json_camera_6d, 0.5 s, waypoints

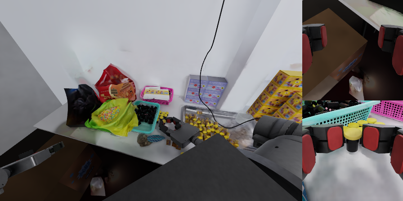R 108 177 884, -52 -23 82, 83 -37 42, 7. L -656 319 661, -34 13 93, 88 -30 36, 106. Base. Head -27 38. Camera 756, -2 -78 -63
{"right": {"position": [0.108, 0.177, 0.884], "rotation": [-0.200, -0.901, -0.385, 0.828, -0.366, 0.424], "gripper": 0.007}, "left": {"position": [-0.656, 0.319, 0.661], "rotation": [-0.323, -0.946, 0.017, 0.884, -0.295, 0.363], "gripper": 0.106}, "base": [0.000, 0.000, 0.000], "head": [-0.471, 0.664]}

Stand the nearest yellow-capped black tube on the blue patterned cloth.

{"right": {"position": [0.111, 0.153, 0.857], "rotation": [-0.200, -0.899, -0.390, 0.824, -0.369, 0.429], "gripper": 0.003}, "left": {"position": [-0.656, 0.319, 0.661], "rotation": [-0.323, -0.946, 0.018, 0.884, -0.295, 0.364], "gripper": 0.106}, "base": [0.000, 0.000, 0.000], "head": [-0.470, 0.662]}
